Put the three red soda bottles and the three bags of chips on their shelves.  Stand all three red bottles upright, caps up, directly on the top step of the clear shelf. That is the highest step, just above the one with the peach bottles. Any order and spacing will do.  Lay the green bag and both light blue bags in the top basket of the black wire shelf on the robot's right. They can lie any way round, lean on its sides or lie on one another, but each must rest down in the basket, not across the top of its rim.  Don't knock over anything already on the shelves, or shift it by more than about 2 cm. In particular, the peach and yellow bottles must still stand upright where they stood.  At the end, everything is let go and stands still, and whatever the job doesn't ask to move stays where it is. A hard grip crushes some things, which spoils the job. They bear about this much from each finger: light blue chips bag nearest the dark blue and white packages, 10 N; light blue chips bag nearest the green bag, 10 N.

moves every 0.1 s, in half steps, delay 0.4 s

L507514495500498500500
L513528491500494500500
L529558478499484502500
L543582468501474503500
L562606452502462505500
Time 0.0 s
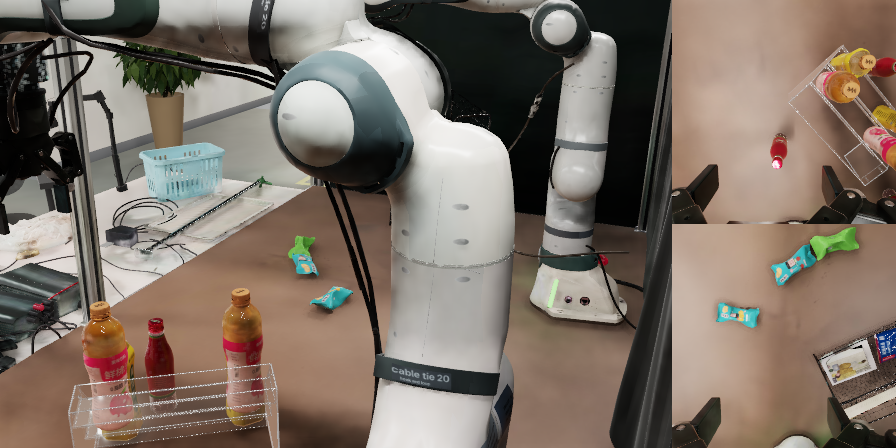C520 R515582667514599495536499593088e620526641 L405577458503600497551501586088e508527407

L577620440504452506500
L587626434503446508500
L592628432503442508500
L592628436504440509500
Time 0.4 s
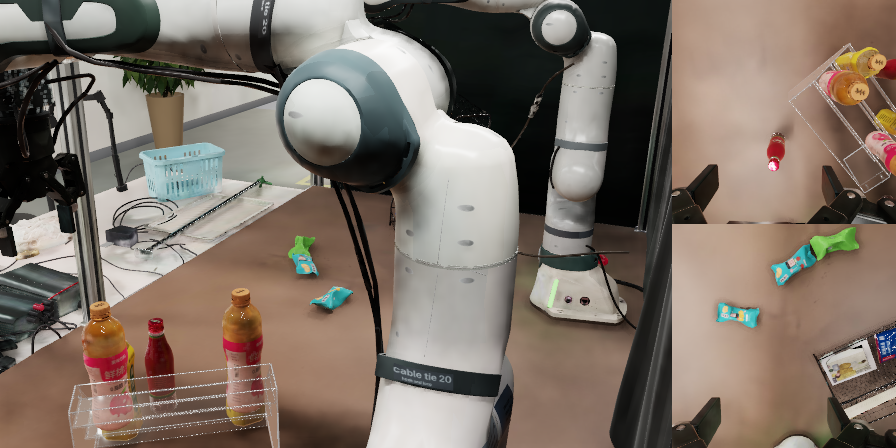C520 R515582667514599495536499593088e620526641 L407586457504600496544501590088e511526406

L588628439504440509500
L583630445505442507500
L579632450505446507500
L567622460505458507500
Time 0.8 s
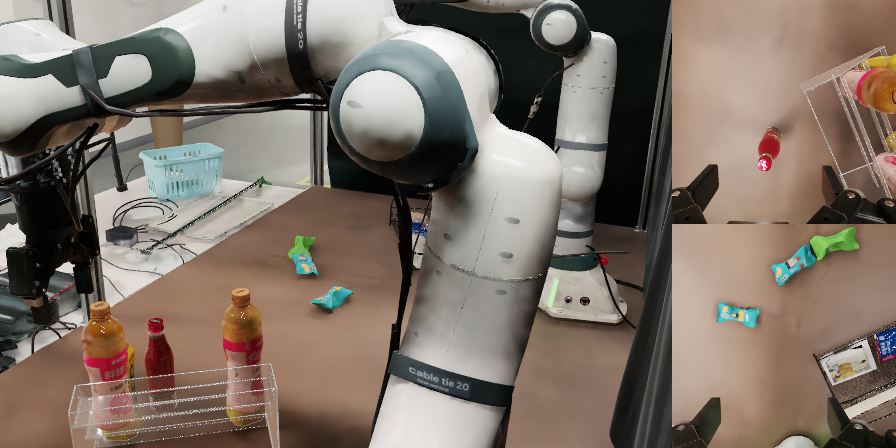C520 R515582667514599495536499593088e620526641 L416605449504600496519503598088e521524401

L555612469506468505500
L541590480506480505500
L528572489504488504500
L516550495504494504500
